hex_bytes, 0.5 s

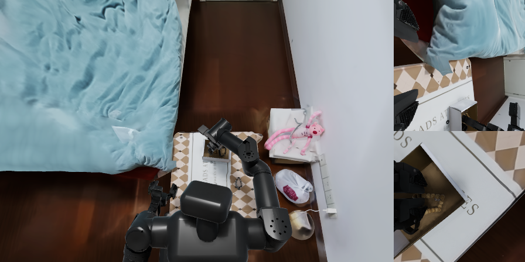R 94 1391 485, -2 100 5, 72 -2 70, 8. L -192 1298 265, 14 58 80, 98 0 -17, 82. Camera 1445, -1 91 41, 100 1 0

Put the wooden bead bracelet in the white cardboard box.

8037FE871800800800FA4800800800800800800000
